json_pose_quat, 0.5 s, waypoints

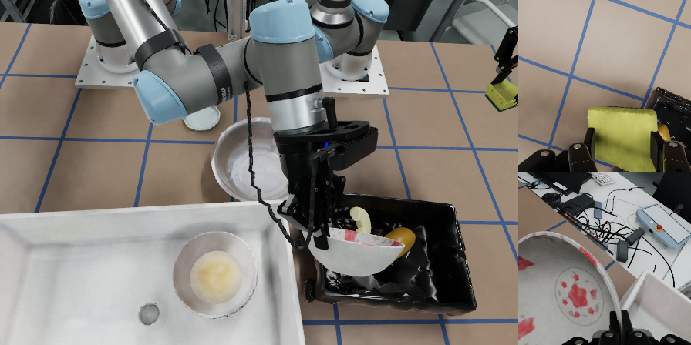R 709 143 323, 67 26 -70, 60 -74 30, 6. L 436 507 366, -1 0 -100, 94 35 -1, 47. Camera 870 18 798, -50 6 -86, 1 100 6
{"right": {"position": [0.709, 0.143, 0.323], "rotation": [0.011, 0.849, 0.359, 0.387], "gripper": 0.006}, "left": {"position": [0.436, 0.507, 0.366], "rotation": [0.001, -0.570, -0.822, 0.003], "gripper": 0.047}}

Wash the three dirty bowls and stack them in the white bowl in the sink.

{"right": {"position": [0.682, 0.064, 0.337], "rotation": [-0.058, 0.932, 0.221, 0.280], "gripper": 0.000}, "left": {"position": [0.435, 0.507, 0.366], "gripper": 0.007}}
